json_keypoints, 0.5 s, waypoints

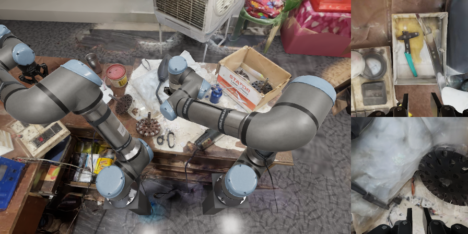R 447 -9 142, 17 1 -98, -15 -99 -3, 17. L 512 693 200, 0 -1 -100, 67 -75 1, 32. Camera -187 -4 1056, 49 0 -87, -1 -100 -1
{"right": {"points": [426.1, -9.8, 260.2, 449.8, 9.4, 142.6, 444.0, -27.6, 141.4]}, "left": {"points": [511.9, 694.0, 320.4, 529.3, 673.7, 200.6, 494.6, 712.6, 200.3]}}

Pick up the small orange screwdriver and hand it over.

{"right": {"points": [435.9, -6.0, 184.8, 459.6, 12.9, 67.2, 453.6, -24.0, 66.0]}, "left": {"points": [511.9, 694.4, 321.1, 529.1, 674.4, 201.2, 494.8, 712.8, 201.0]}}
